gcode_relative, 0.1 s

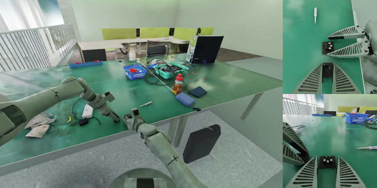R 494 118 22, 81 41 -42, 45 -89 0, 60. L 471 197 28, 22 -45 -87, -90 -44 0, 29. Base. Camera -117 25 608, 84 0 -54, 0 -100 1

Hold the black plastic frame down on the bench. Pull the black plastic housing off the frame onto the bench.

T1 G91 G1 X0.2 Y-0.1 Z0.3 A0.0 B0.0 C0.0 S58.8
T2 G91 G1 X-0.1 Y0.5 Z-0.3 A0.0 B0.0 C0.0 S22.1
